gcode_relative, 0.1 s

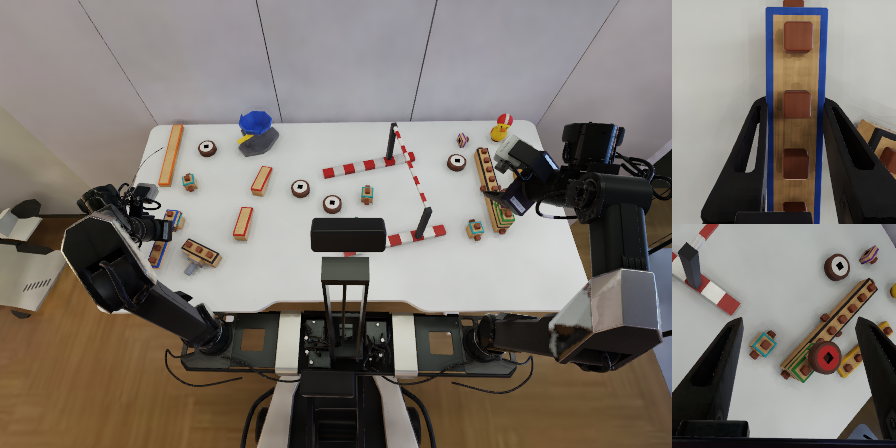R 240 -290 279, 63 32 -71, 71 -62 34, 68. L 238 459 55, 50 -3 -87, -8 -100 -1, 31. Camera -173 1 859, 47 3 -88, 3 -100 -2

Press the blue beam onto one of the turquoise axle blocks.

T1 G91 G1 X0.0 Y0.0 Z0.0 A0.0 B0.0 C0.0 S68.3
T2 G91 G1 X-0.9 Y-0.1 Z-1.6 A-0.2 B0.3 C-0.2 S0.0
